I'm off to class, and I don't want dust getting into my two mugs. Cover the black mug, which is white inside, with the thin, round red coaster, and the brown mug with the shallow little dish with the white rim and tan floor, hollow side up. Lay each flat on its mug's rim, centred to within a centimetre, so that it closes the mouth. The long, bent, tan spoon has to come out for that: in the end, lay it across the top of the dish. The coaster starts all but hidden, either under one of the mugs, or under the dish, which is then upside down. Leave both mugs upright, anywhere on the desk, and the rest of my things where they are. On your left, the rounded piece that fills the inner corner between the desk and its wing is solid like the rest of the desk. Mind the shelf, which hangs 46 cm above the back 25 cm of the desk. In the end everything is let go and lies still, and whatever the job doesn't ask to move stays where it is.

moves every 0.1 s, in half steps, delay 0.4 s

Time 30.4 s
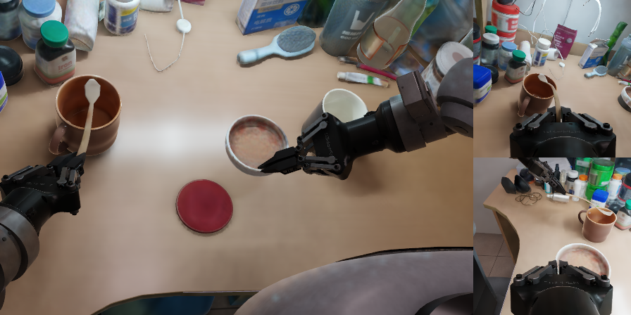C560 R549666333424564488485500599004e683608297 L488665330531550581593466486010e433592192

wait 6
L490492508506500501492e507512495
L471476527518502499492e525546486
L450462544531504497492e546588480
L439460546535504496492e559612486
L447468538532502493492e557608498
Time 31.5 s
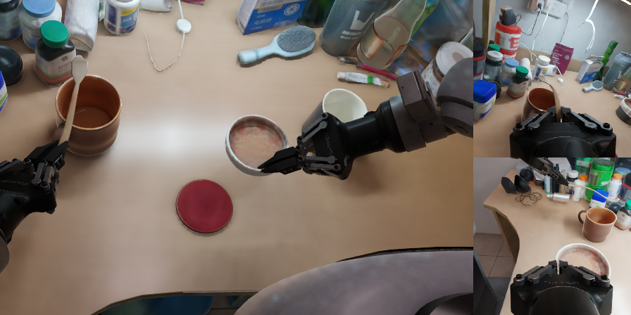C560 R549666333424564488485500599004e683608297 L482660334532539587592467480010e440598187

L466480522521502496492e540576505
L484496509508500499492e515532505
L495502503
hold
hold
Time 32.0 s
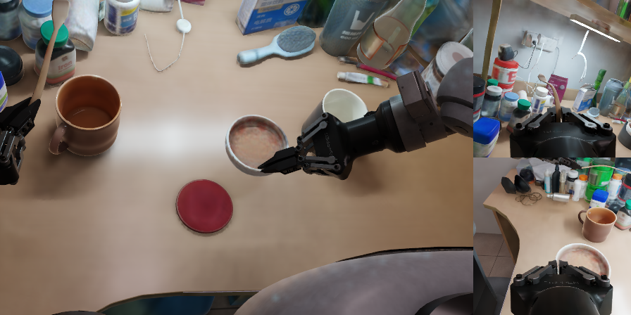C560 R549666333424564488485500599004e683608297 L472651342536515592590470469010e449613185

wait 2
R489502506e494506509
R457506525497502506497e473518538
R415512546494502509497e445532574
R380518559495502507497e415536603
R355524562495500503497e388528621
R346530559e371510624
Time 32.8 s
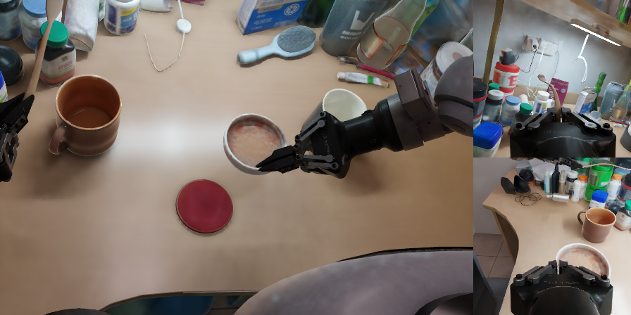C560 R543666336423562488486501599004e675611305 L472652342536515592590470469010e450616185

R351534553501498494497e363494614
R369532542506498491497e370482593
R397526531508498491497e393476569
R438518518505498493497e432482539
R478510510e471492515
